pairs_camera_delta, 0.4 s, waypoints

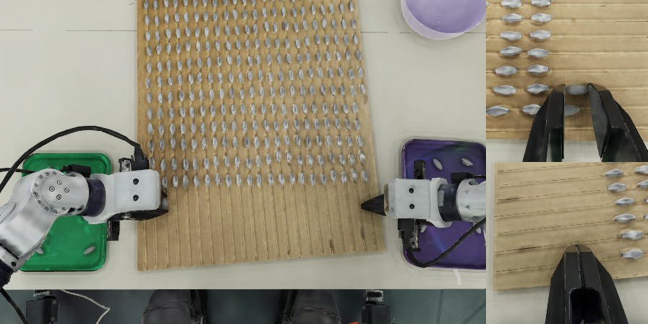R 183 65 711, -73 11 67, 3 -98 19, 0. L -119 59 706, 65 14 75, 5 97 -23, 17. Camera 721, 1 -22 -98

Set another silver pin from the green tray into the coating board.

R: position x=+1 y=+8 z=+7 rotation rx=-1.6 ry=+0.6 rz=-0.2 | L: position x=-1 y=+0 z=+1 rotation rx=+0.0 ry=-0.5 rz=-0.3 grip=+15
